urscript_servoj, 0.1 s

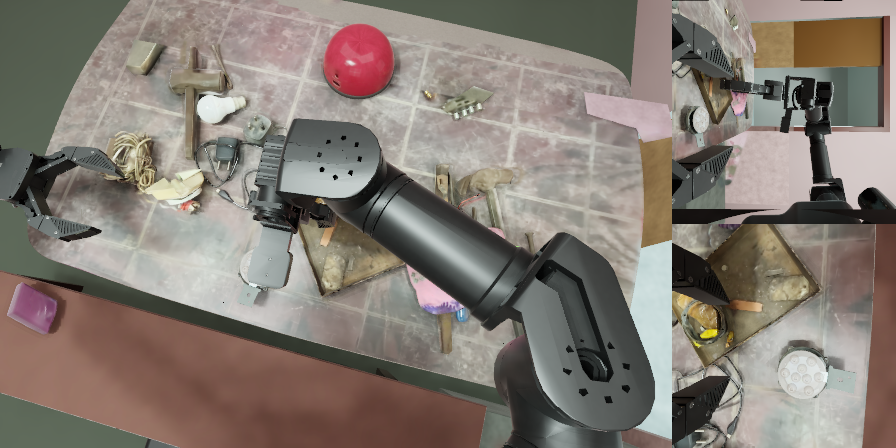R joints -90 -33 98 -95 14 -27 78, 437 -41 88, 11 3 -99, -5 100 3, 87. L joints 91 106 48 -90 88 -48 -73, 360 216 203, 0 -100 0, -100 0 -1, 86. Camera 270 -168 761, 25 8 -97, 25 -97 -1
servoj([-1.5625, -0.5778, 1.7127, -1.6527, 0.2388, -0.4719, 1.3561]) # right
rq_move(48) # right
servoj([1.5936, 1.8514, 0.8368, -1.5630, 1.5394, -0.8315, -1.2754]) # left
rq_move(51) # left

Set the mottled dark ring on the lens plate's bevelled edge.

servoj([-1.5881, -0.5389, 1.7212, -1.4781, 0.3079, -0.7278, 1.2705]) # right
rq_move(48) # left
